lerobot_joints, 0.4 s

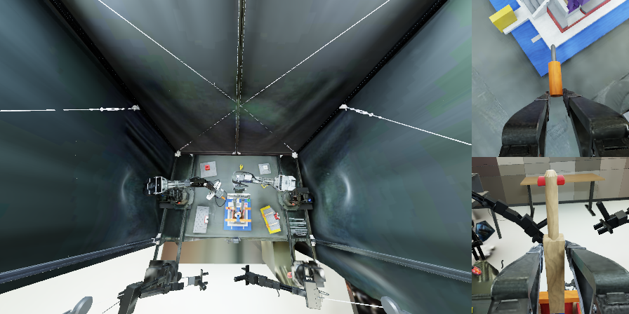R joints -11 23 -8 88 100 -104, -130 -15 323, -100 0 2, 0 100 -1, 21. L joints 14 -12 43 -37 39 70, 2 130 110, -30 -46 -84, -85 53 1, 13. Camera -180 15 1234, 43 -1 -90, 1 -100 1
{"right_j1.pos": -11.3, "right_j2.pos": 22.5, "right_j3.pos": -8.3, "right_j4.pos": 88.2, "right_j5.pos": 100.4, "right_j6.pos": -104.1, "right_grip.pos": 33, "left_j1.pos": 14.0, "left_j2.pos": -12.1, "left_j3.pos": 43.0, "left_j4.pos": -36.9, "left_j5.pos": 39.5, "left_j6.pos": 70.1, "left_grip.pos": 20}

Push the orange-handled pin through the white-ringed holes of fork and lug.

{"right_j1.pos": -11.3, "right_j2.pos": 22.5, "right_j3.pos": -8.3, "right_j4.pos": 88.2, "right_j5.pos": 100.4, "right_j6.pos": -104.1, "right_grip.pos": 11, "left_j1.pos": -2.6, "left_j2.pos": -21.2, "left_j3.pos": 41.8, "left_j4.pos": -12.0, "left_j5.pos": 44.4, "left_j6.pos": 37.6, "left_grip.pos": 0}
